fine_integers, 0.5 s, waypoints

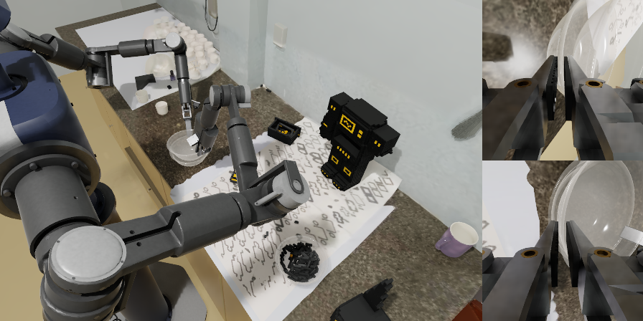R 409 78 106, -3 37 -93, 1 93 37, 7. L 441 223 63, -31 -65 -69, -30 -63 72, 6. Camera 83 -656 933, 38 55 -74, 83 -56 0
40879,7778,10559,-142,-30542,-5858,744,44134,22257,6327,22887,-5180,-2198,594

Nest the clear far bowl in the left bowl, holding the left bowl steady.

40920,7863,10242,-179,-30523,-5900,299,44131,22340,6255,22887,-5182,-2201,1902
